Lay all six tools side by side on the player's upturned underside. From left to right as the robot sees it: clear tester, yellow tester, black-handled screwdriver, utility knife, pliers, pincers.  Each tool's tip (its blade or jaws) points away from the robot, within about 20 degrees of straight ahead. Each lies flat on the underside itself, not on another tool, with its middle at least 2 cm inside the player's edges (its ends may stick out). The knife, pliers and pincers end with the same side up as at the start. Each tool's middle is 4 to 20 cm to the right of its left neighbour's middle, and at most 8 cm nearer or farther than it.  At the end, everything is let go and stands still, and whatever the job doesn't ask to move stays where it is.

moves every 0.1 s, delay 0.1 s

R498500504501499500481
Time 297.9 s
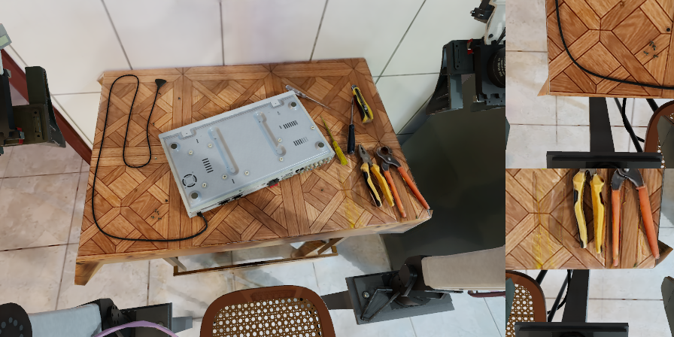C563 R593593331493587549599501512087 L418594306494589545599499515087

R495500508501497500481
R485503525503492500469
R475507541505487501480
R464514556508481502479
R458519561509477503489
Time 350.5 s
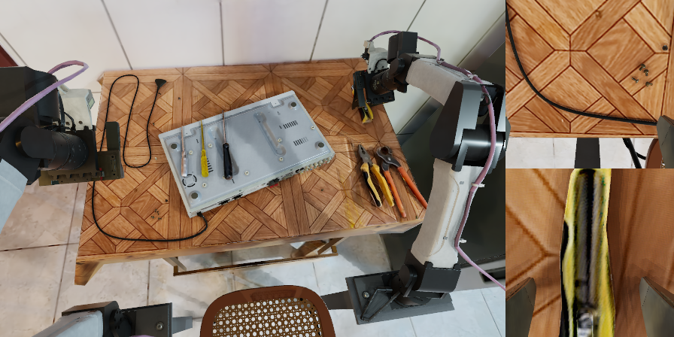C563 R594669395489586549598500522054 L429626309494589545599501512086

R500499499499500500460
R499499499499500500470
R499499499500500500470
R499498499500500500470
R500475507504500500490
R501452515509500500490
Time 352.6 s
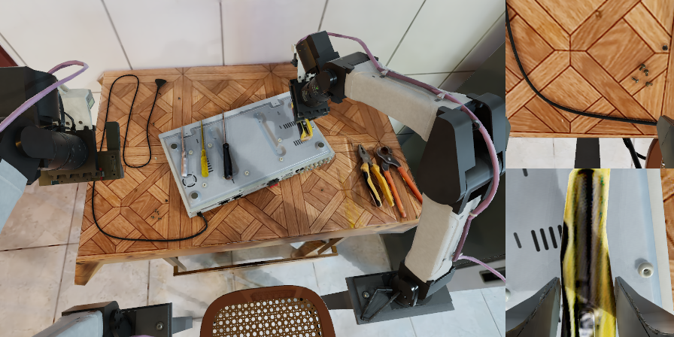C563 R536651364489589545597500524032 L429626309494589545599501512086

R432486474506509501490
R431485481507508502490
R433491484507508502490
R450505489505508501490
R463513495504507501490
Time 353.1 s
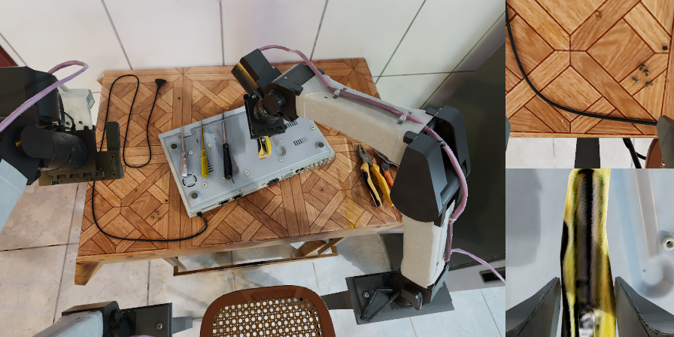C563 R509648349490588546598500521032 L429626309494589545599501512086

R480519504504506500490
R489522509505505500490
R492520511505504500490
R498523505503503498490
R499522503502502497490
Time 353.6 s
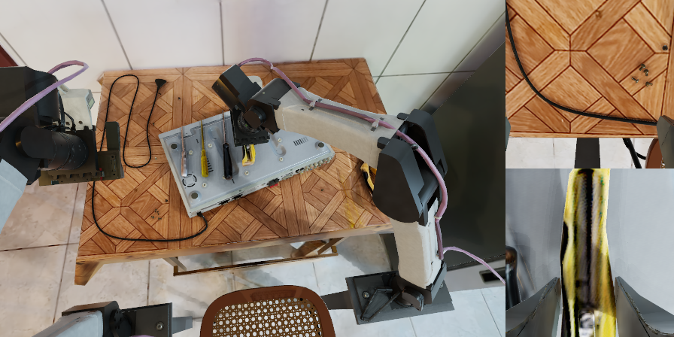C563 R502654348490587549599502517032 L429626309494589545599501512086

R499518502502501497490
R498512503502501498490
R497509503502501498490
R497508503502501498490
R497508503502500498490
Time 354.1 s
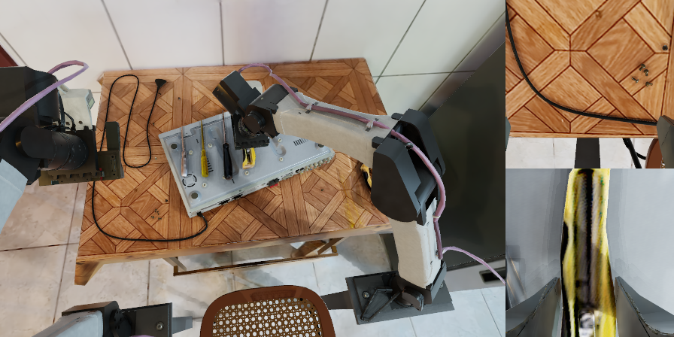C563 R503657347491587548599502516032 L429626309494589545599501512086

R497508503502500498490
R498507503
R499503502
R499500503
R499500502
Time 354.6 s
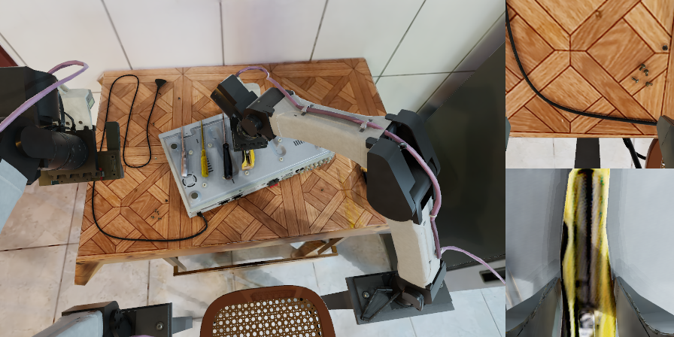C563 R502659348492587549599500515032 L429626309494589545599501512086

R499500502
R499500502
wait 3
R499500501501500500519
R499500501500500500519
R500500500500500500517
hold
